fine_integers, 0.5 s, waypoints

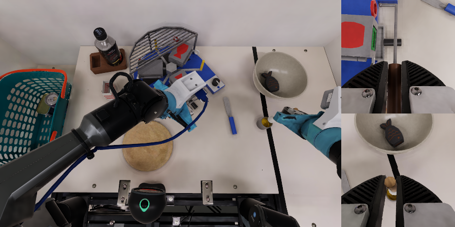R 285 -373 154, 62 -19 -76, -30 -95 0, 12. L 320 -69 107, 29 -40 -87, -81 -58 0, 15. Camera 145 -25 588, 30 0 -95, 1 -100 0
28492,-37261,15372,28210,-4323,10504,1206,31951,-6894,10686,25170,-12994,6689,1510

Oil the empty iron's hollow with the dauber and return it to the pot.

28630,-37209,12269,28298,-4294,10389,0,31954,-6896,10688,25169,-12993,6691,0
